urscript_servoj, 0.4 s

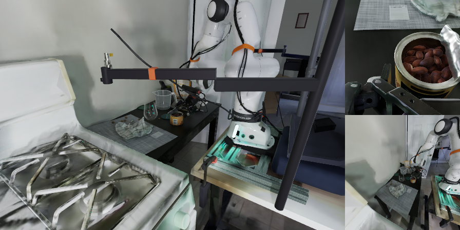R joints -38 27 7 -140 64 120 14, 393 -20 49, 21 83 -52, 97 -24 0, 89. Camera -190 904 539, 51 -75 -41, -83 -56 0
servoj([-0.6673, 0.4745, 0.1300, -2.4502, 1.1174, 2.1021, 0.2513])
rq_move(0)

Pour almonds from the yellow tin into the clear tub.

servoj([-0.6366, 0.5206, 0.1502, -2.4360, 1.1552, 2.1663, 0.2351])
